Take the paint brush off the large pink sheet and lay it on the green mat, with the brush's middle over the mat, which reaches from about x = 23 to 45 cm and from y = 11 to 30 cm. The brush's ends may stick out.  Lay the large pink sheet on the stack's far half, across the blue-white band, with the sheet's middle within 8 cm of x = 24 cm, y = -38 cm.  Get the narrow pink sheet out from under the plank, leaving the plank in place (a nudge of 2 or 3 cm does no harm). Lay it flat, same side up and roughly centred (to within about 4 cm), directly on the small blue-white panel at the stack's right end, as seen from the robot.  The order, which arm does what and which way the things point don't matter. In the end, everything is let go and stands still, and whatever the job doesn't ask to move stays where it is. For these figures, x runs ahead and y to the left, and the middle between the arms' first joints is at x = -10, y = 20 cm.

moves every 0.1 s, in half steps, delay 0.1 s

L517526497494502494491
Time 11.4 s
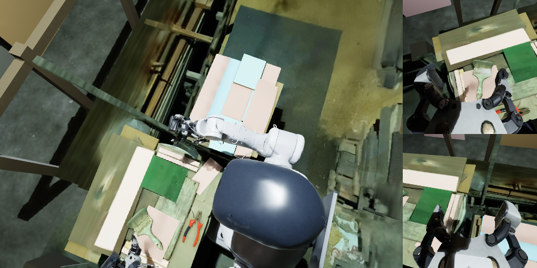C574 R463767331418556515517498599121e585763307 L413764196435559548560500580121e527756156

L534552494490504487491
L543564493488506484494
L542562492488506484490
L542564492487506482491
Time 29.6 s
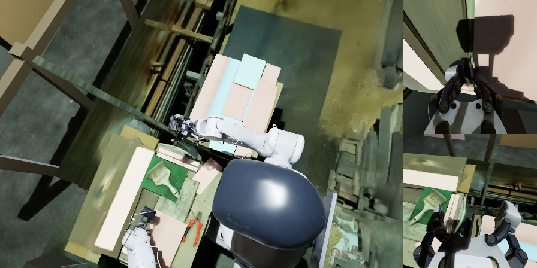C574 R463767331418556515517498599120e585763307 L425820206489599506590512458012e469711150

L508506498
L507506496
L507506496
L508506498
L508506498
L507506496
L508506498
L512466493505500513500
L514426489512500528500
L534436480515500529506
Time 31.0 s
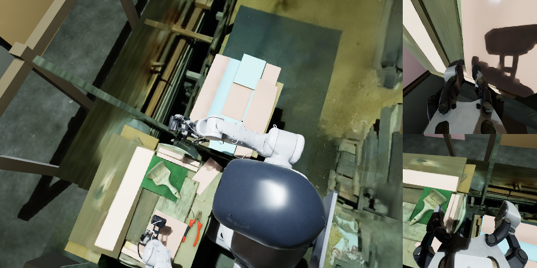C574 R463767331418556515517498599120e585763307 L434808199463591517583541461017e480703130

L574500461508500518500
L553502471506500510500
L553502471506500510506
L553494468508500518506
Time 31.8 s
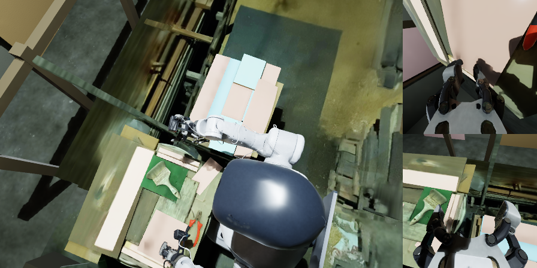C574 R463767331418556515517498599120e585763307 L454806187441576527569565468022e495699117

L573502454508498518500
L553506468503500510500
L547514470503500510506e514516496
L541514471507498517506e512528500
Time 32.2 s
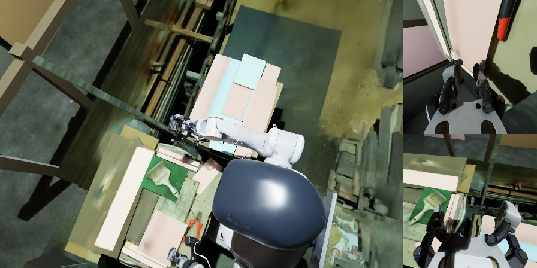C574 R463767331418556515517498599120e585763307 L464805181433567530561574472022e498699116

L549522469504498511500
L536516479502500508500
L519522489
L510528497
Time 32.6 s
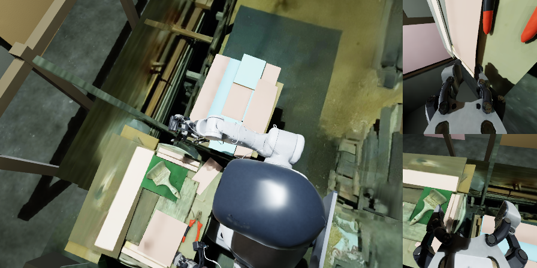C574 R463767331418556515517498599120e585763307 L470807176425558532553581476027e499704116

L504524500
L503520498
L502518499
L502516499
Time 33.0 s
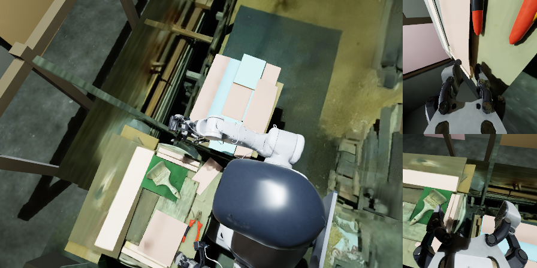C574 R463767331418556515517498599120e585763307 L471811176425558532553582476027e498708118

L503516501
L504516500
L503510501
L502506499
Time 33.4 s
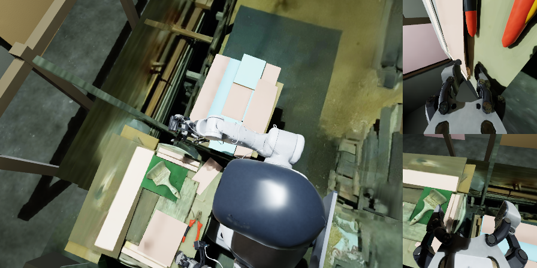C574 R463767331418556515517498599120e585763307 L472814176425558533553581476027e498710119

Le509500495
Le509500495
hold
hold
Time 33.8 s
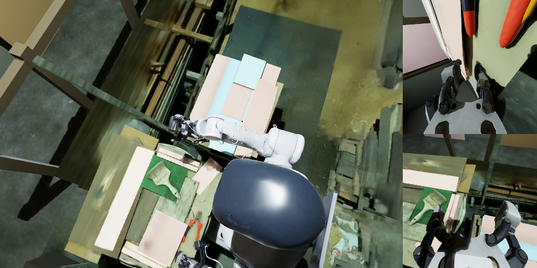C574 R463767331418556515517498599120e585763307 L472815176425558532553581476027e499711118

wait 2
L487500505
L476502510501502502500
L477500509
L481500507
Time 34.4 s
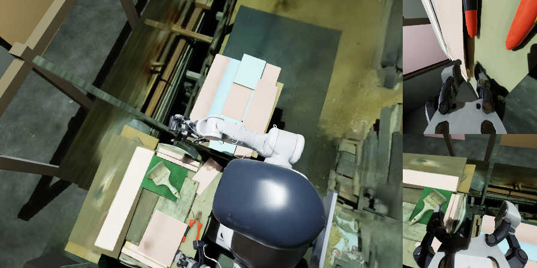C574 R463767331418556515517498599120e585763307 L470815176425558533553582476027e499711118

L483500510
L480498509
L486498508
L488500507
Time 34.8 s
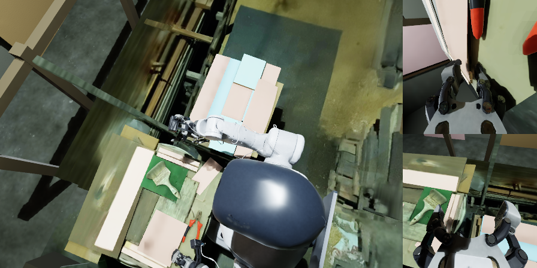C574 R463767331418556515517498599120e585763307 L467815177425558533552582476027e498711119

L486500508
L483498507
L483498507e507500496
L489498504500500500473e507500496
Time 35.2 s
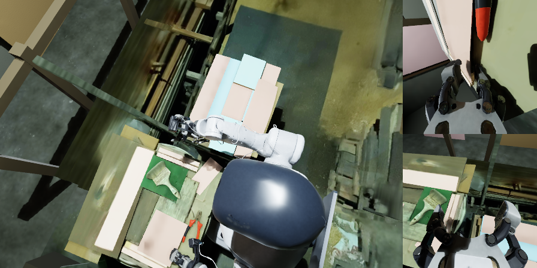C574 R463767331418556515517498599120e585763307 L464815179425558533552582476027e498711119

L497500499500500500473
L500500500500500500484
L501500502500500500495
L501500502500500500495
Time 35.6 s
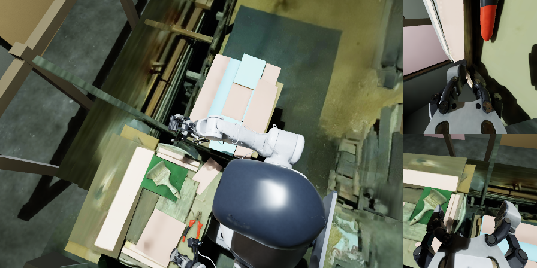C574 R463767331418556515517498599120e585763307 L463815179425557533552582476005e498711119

L501502502500500500495
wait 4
R506500490512490505494 L499470505504500507495
R513502478527482510494 L498440508507500517495
R519508470531478509492 L496428509509500520495
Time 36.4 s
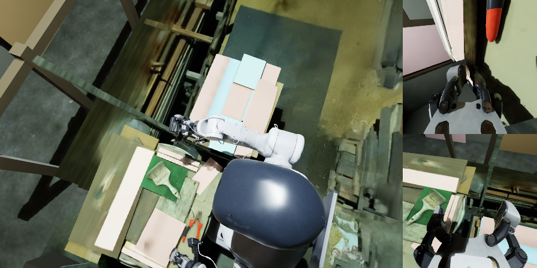C574 R463766331417553515515495599119e586762307 L463813180424555534550583476005e499710118

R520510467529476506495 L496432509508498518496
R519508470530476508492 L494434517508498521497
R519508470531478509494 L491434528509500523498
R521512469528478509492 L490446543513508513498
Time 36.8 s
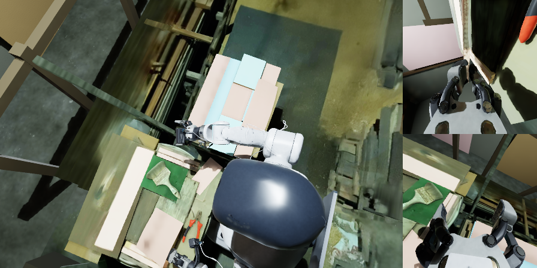C574 R467766325410542512499470595108e599758311 L462797183416539537534592481001e500707117

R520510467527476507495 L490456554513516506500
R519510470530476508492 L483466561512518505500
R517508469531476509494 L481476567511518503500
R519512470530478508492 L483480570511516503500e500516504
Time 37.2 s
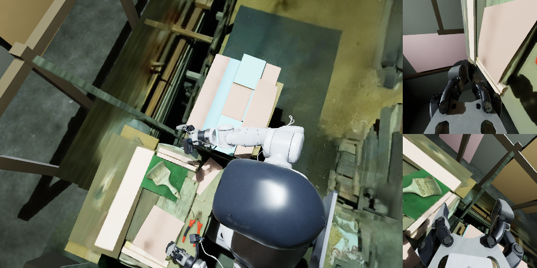C574 R470766320405532505487449585099e608752316 L460790194419532549529595486000e499706117

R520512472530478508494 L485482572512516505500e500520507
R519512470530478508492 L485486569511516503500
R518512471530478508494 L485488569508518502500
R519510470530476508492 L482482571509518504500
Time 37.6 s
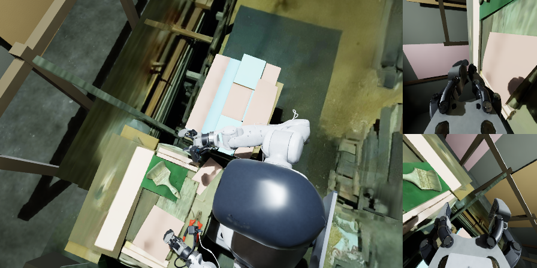C574 R473767314403525496480430568089e613746322 L458787209426527561526596490000e498710119

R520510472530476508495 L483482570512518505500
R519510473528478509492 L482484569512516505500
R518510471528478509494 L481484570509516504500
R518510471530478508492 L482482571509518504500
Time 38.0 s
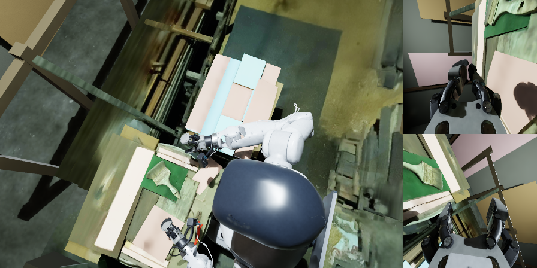C574 R476767308403519485476415547080e615740328 L456785223434521572523597493000e495714122

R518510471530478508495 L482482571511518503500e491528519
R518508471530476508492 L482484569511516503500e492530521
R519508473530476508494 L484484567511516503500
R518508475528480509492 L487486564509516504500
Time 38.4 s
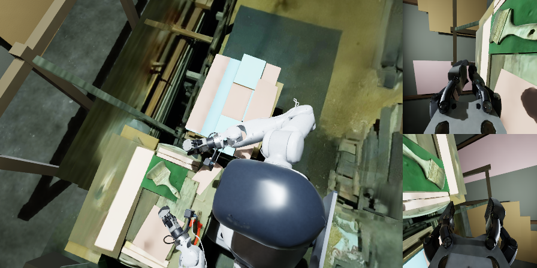C574 R479768303405517473477406523071e615736333 L453782238444514582522598498000e492720127

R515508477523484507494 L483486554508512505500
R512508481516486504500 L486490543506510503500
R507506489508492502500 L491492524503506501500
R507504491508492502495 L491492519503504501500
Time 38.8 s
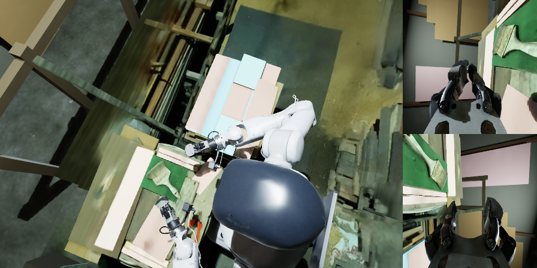C574 R482769299408517466480402506064e614733337 L452780247451510587520598501000e489723132

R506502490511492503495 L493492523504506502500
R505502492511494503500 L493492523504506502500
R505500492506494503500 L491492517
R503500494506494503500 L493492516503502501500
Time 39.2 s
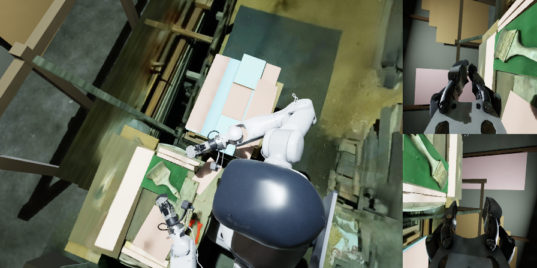C574 R483769297409517463482402499060e614732338 L451779251454508589520598502000e488725134

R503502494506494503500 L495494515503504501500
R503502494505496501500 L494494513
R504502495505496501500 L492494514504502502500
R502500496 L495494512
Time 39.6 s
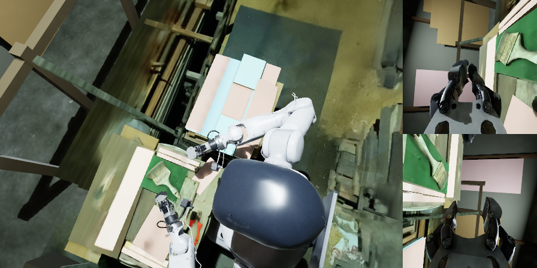C574 R483769296410517460484402494060e613731339 L451779254456507590520598502000e487725135

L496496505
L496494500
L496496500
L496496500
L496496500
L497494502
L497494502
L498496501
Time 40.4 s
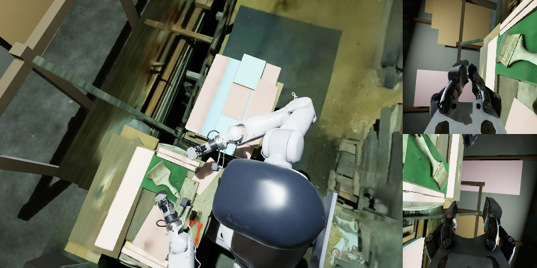C574 R484769296410517460484402493060e613731339 L450779255457506590519598503000e487726136

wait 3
L483510480488496491514
L466522458475492482506
L458522446472490480500
L459520447474490480500
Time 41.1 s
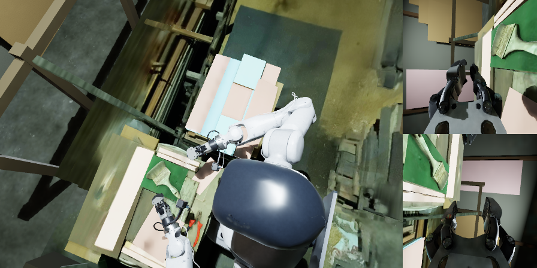C574 R484769296410517460484402493060e613731339 L446782250454520587528596493005e487722133

L460520449474492480500
L459522447472492480500
L458518448473490481500
L458518448473490481500
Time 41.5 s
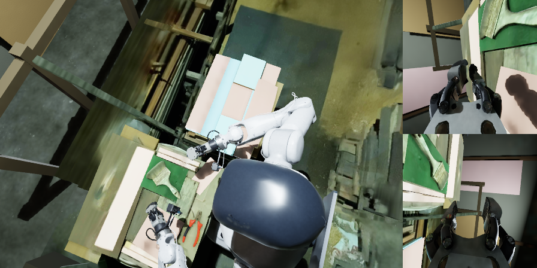C574 R484769296410517460484402493060e613731339 L438788239454544577544587477003e486714128

L458520448472490480505
L457520447473490481505
L454520446473488481505
L455524443473488481500
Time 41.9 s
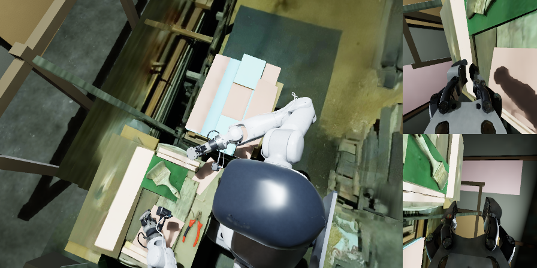C574 R484769296410517460484402493060e613731339 L431793228458566563559572464005e485710127

L455520448473490481500e492504510
L455522448472490480500e488508514
L456524449474488480500
L457524447474488480500
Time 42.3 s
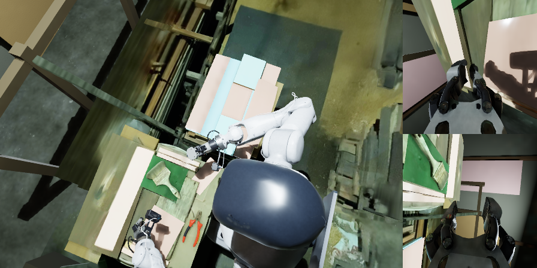C574 R484769296410517460484402493060e613731339 L423798217465583544572554456006e482710130

L459528450472490480500
L459532454472490480500
L466536462475490482505
L474536469479492484505
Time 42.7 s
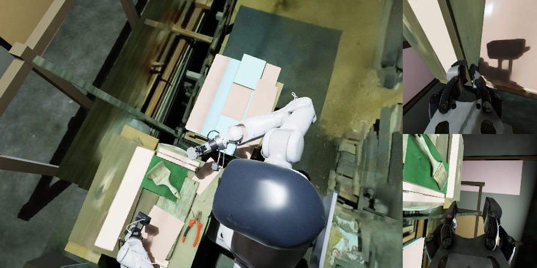C574 R484769296410517460484402493060e613731339 L415804207477594525582533454006e477712137

L482532473482492485500
L489518486489496493500
L491516489491498496500
L495520487490498494500e479488527
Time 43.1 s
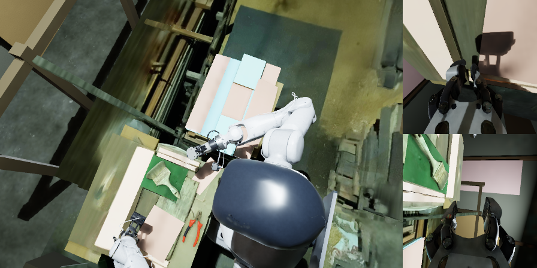C574 R484769296410517460484402493060e613731339 L412809204483597515586522455010e473714144

L495520487490496492500e478484529
L490514487491498496500
L493514488492498495500
L498514489492498495500
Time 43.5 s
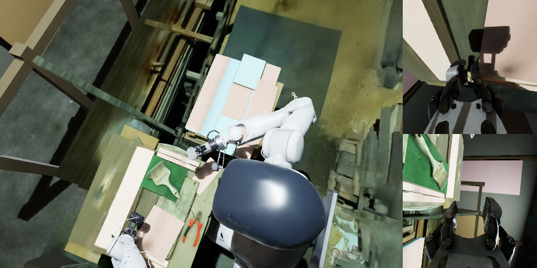C574 R484769296410517460484402493060e613731339 L411813202487599509588516455010e470713149

L497514490494498494500e485488525
L497514490494498494500e483486526
L493506488493500500500
L499502494
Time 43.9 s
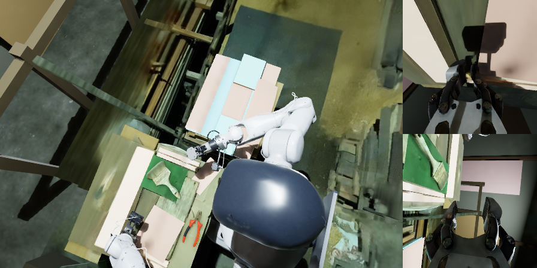C574 R484769296410517460484402493060e613731339 L410815200490599505589511456010e467712153

hold
hold
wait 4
L499506498
L497512499502498499500
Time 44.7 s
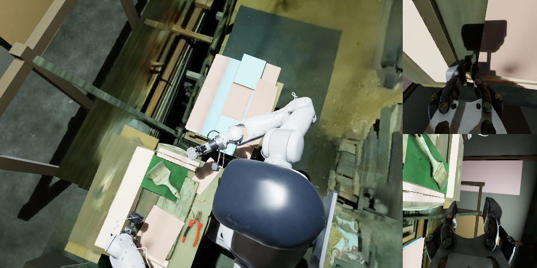C574 R484769296410517460484402493060e613731339 L410815200490599504589510456010e467712154

L499512498
L502516496
L501516497e491490517
L501514497e489486516
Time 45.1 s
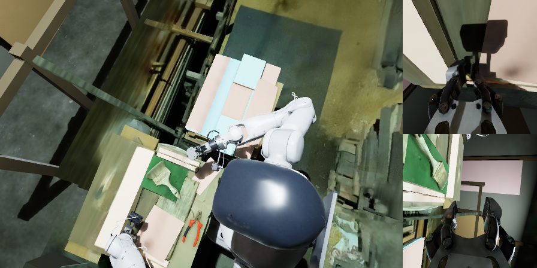C574 R484769296410517460484402493060e613731339 L409817200490599505589511456010e467712155

L496506493
L498508497
L500510500
L502512499
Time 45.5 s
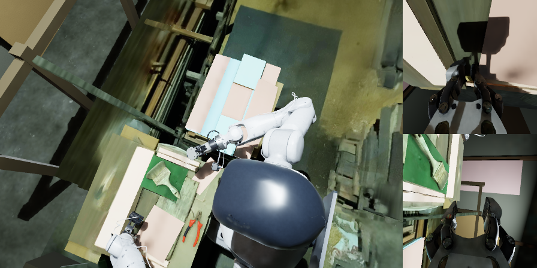C574 R484769296410517460484402493060e613731339 L409819200490599505589511456010e466711157

L501514497e493494516
L501514497e491494517
L497508495
L498510497
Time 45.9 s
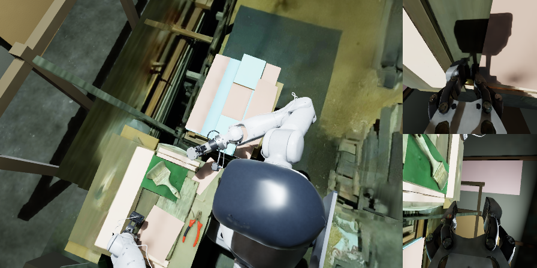C574 R484769296410517460484402493060e613731339 L410821200491599505589510456010e465710159

L500500500
L500500500
hold
hold
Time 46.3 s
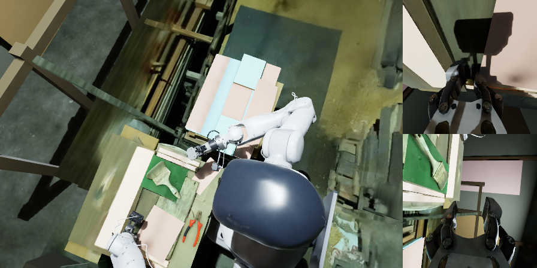C574 R484769296410517460484402493060e613731339 L409821201490599505589511457010e465710160

L509502495
L518502492
L525502487
L530502487
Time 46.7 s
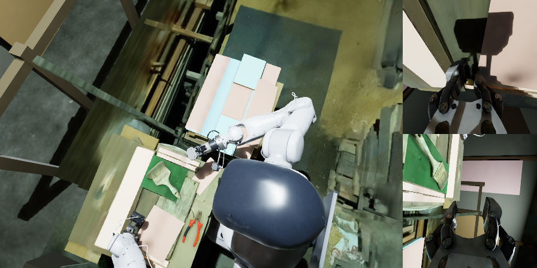C574 R484769296410517460484402493060e613731339 L411821200490599504589511456010e465710158

L533502485
L533502485
L531502486
L528502488
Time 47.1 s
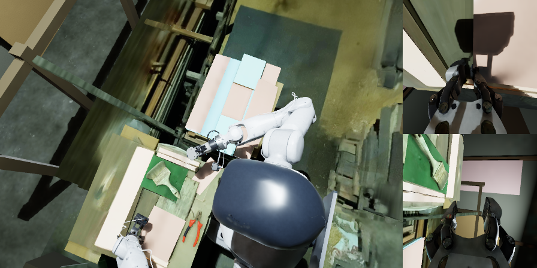C574 R484769296410517460484402493060e613731339 L415821198490599504589511456010e467708153

L523502491e502486487
L515504494e498486497
L514504492
L517502490
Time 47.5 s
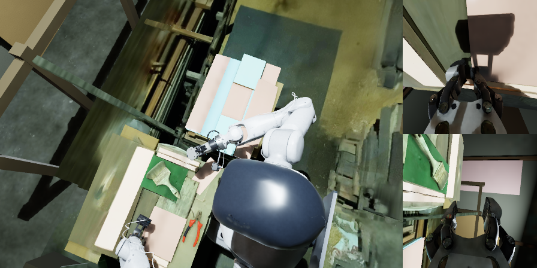C574 R484769296410517460484402493060e613731339 L419821196490599505589511457010e467706150

L519502489
L519504489
L514504492
L510504494
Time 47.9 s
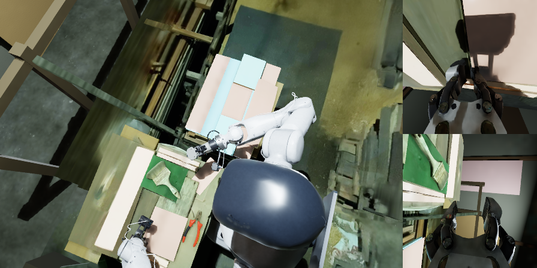C574 R484769296410517460484402493060e613731339 L421821195490599505589511457010e468705148

L509504495
L507504496
L507504496
L507504496
L507504496
L507504496
L507504496
L511466496506498515505
L515426494513496530505
L534434491514496531506
